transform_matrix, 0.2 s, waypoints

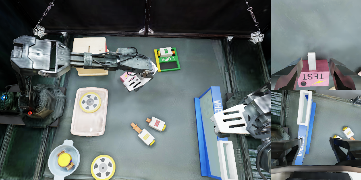R -125 -218 311, -17 -3 -98, -17 99 0, 57. L 100 30 70, 12 13 -98, -68 73 1, 43. Camera -201 28 784, 36 2 -93, 4 -100 -1
right matrix: -0.971 -0.166 -0.174 -0.125 -0.163 0.986 -0.029 -0.218 0.176 0.000 -0.984 0.311; gripper: 0.057
left matrix: -0.722 -0.681 0.123 0.100 -0.669 0.732 0.127 0.030 -0.176 0.009 -0.984 0.070; gripper: 0.043

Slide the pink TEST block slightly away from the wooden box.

right matrix: -0.971 -0.165 -0.172 -0.124 -0.162 0.986 -0.029 -0.218 0.175 -0.001 -0.985 0.311
left matrix: -0.730 -0.670 0.134 0.112 -0.661 0.742 0.111 0.035 -0.174 -0.008 -0.985 0.074
